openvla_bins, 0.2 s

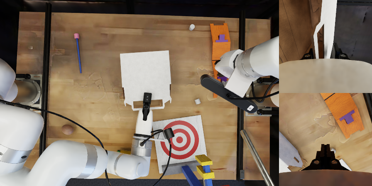R 298 -75 661, 0 2 100, 86 50 -1, 0. L 34 16 756, 13 -97 23, -2 -23 -97, 30. Camera 860, 0 -3 -100

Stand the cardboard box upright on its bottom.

128 128 128 128 128 128 0 128 129 125 128 128 128 0
